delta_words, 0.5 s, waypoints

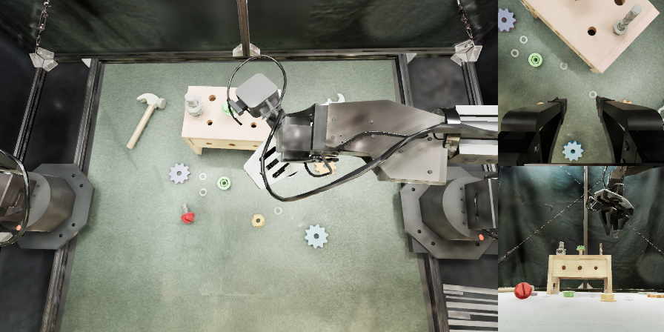R 35 461 137, -14 97 20, 77 -1 63, 31. L -379 384 66, 20 98 -1, 3 1 100, 49. Camera 645, -4 97 25, 100 5 0

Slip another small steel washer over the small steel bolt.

R right 29 down 94 near 37 ccw 47 tipleft 5 close 1 L right 0 open 1
